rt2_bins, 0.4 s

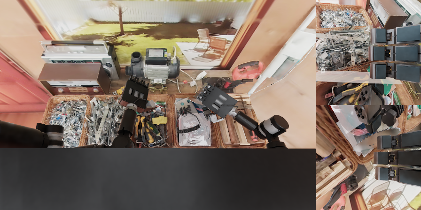R 425 -258 124, 39 -16 -91, -91 -24 -34, 13, tips -112 -72 125, -92 -89 115, -66 -105 119, -45 -125 113. L 379 105 187, -17 39 -90, 87 49 4, 0, tips -113 77 120, -78 72 104, -55 89 106, -34 109 100. Base. Head 0 63. Camera 42 0 864, 45 -1 -89, 0 -100 1

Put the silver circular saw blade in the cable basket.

0 128 128 122 128 128 128 238 129 127 127 130 131 127 130 131 126 130 131 126 121 122 111 137 119 136 255 128 128 128 128 128 128 128 128 128 128 128 128 128 128 128 128 128
